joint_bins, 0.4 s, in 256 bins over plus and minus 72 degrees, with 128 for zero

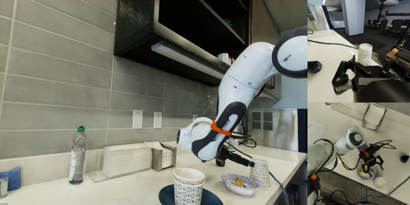R joints 15 38 -24 -101 -46 90 -42, 480 -277 102, -57 -77 -29, -81 59 0, 83. Camera 232 527 295, 76 -65 8, -65 -75 6

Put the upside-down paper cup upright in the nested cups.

126 125 124 119 124 136 130 255
